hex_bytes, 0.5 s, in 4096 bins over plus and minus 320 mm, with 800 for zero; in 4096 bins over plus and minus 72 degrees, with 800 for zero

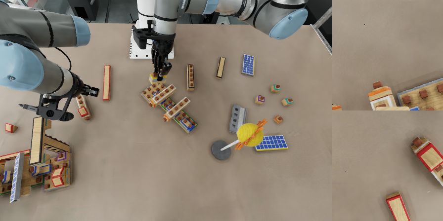R -264 488 309, -5 90 43, -97 -15 19, 50. L -6 506 401, -11 95 -30, -40 24 89, 32. Camera 697, 5 90 43, 100 -5 0

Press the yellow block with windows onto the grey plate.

95EB5390385F8E18196E473B9679C274770A6B4FED
